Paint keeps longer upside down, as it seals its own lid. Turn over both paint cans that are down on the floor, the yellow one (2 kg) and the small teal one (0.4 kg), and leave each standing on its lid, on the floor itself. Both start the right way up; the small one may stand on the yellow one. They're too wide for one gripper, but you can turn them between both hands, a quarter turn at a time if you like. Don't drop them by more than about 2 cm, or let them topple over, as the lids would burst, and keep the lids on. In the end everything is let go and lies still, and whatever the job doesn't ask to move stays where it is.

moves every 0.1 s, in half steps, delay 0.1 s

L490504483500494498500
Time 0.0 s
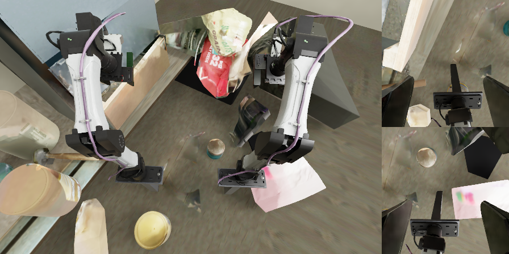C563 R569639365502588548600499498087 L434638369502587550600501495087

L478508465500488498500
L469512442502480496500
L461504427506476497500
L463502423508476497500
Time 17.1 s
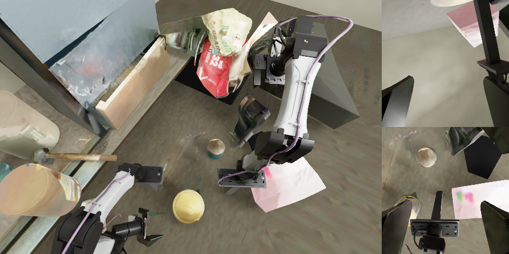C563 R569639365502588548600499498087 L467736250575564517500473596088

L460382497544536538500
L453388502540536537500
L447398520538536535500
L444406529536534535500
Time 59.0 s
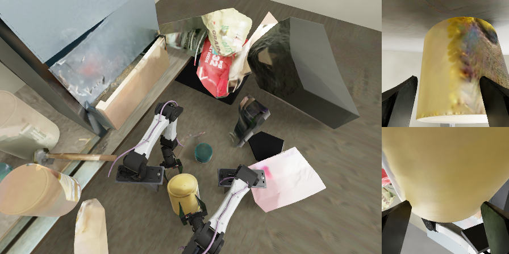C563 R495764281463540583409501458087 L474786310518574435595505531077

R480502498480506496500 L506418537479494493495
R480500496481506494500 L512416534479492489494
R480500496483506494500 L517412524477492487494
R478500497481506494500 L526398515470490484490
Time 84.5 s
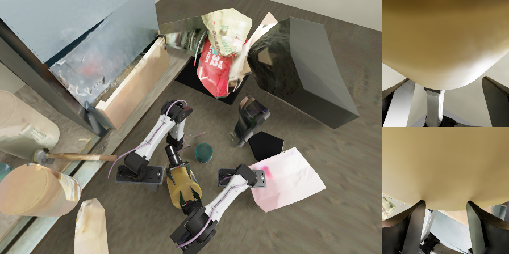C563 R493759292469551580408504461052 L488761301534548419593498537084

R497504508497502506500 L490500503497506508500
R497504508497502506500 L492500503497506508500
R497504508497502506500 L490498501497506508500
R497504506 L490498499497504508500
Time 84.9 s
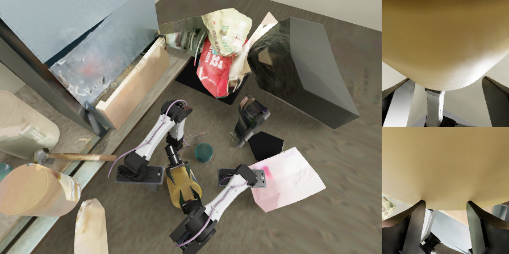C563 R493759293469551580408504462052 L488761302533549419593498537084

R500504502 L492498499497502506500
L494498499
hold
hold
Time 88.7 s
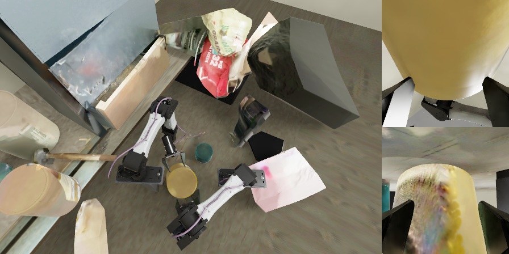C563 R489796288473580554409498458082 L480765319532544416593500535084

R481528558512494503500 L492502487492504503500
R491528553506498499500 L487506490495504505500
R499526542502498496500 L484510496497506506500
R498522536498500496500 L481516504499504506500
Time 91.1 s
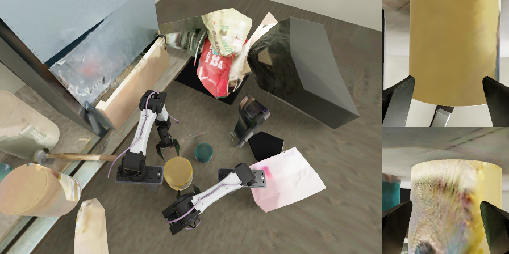C563 R492796299481579558406503465086 L469780340520578440594503535086

R499464494513498506500 L508488537520498504500
R499470492510496503500 L508486535518498502500
R497472490508496503500 L510486535516498502500
R494472487508496503500 L510486537516498500500
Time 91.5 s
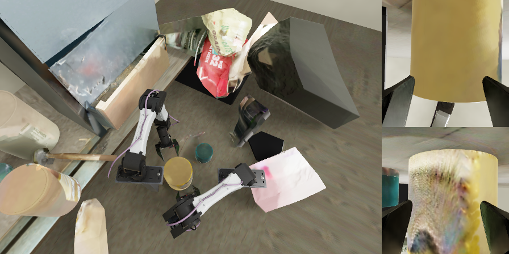C563 R492793298479578559407502464086 L468778339519578441593504535086

R492476487508496503500 L510486535516500500500
R495478491508496503500 L510488533516500500500
R498482496508498503500 L510490535516500500500
R500482498508498503500 L510494533516500500500
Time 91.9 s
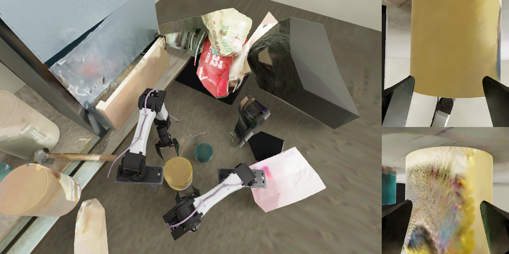C563 R491792297478578559407501463086 L468777340519579441593503536086

R500482498508498503500 L510496533516498500500
R498482498508498503500 L510496533516498500500
R498486498506500503500 L510496535516500500500
R498490500 L510498535514500502500
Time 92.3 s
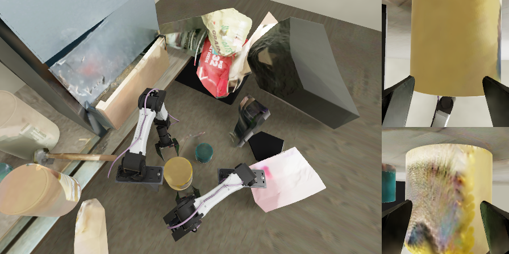C563 R491791296477577560407501462086 L468776340519579442593503536086

R500494502 L507502527510498501500
L504504515506498501500
L501504506
hold
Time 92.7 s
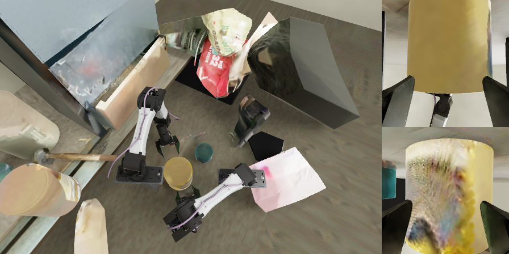C563 R491790297477575561407501463086 L469776344520582446593502537086

hold
hold
hold
hold
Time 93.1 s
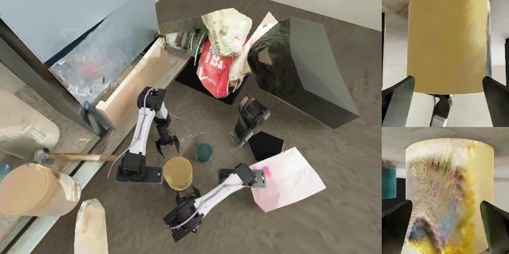C563 R491790297477575562407502463086 L469776344520582447593502537086

hold
hold
hold
hold
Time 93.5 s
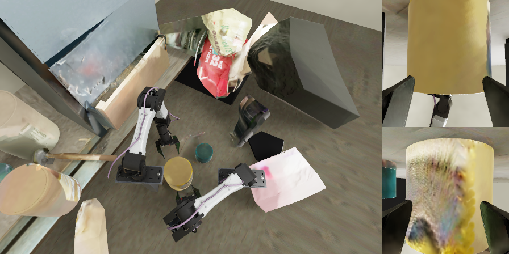C563 R491790297477575562407502463086 L469776344520582447593502537086

hold
hold
hold
hold
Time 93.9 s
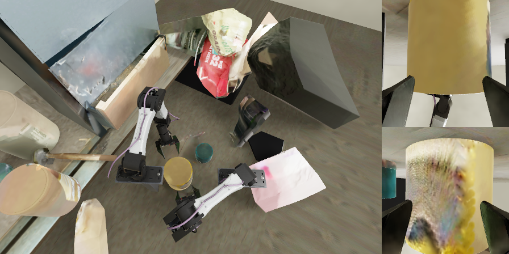C563 R491790297477575562407502463086 L469776344520582447593502537086

done
